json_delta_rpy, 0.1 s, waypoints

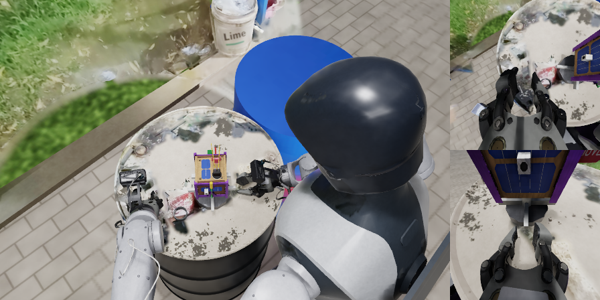R 334 -34 43, 62 70 -34, 75 -67 -1, 32. L 477 221 154, 62 -44 -65, -58 -81 -1, 25. Camera -13 398 1192, 36 -37 -86, -72 -70 0

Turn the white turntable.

{"right": {"position": {"x": 20.3, "y": 7.6, "z": -5.5}, "rotation": {"roll": 0.1, "pitch": -0.4, "yaw": -0.5}, "grip": 0.28}, "left": {"position": {"x": -0.8, "y": 2.3, "z": -1.9}, "rotation": {"roll": 0.1, "pitch": 0.1, "yaw": 0.1}, "grip": 0.22}}
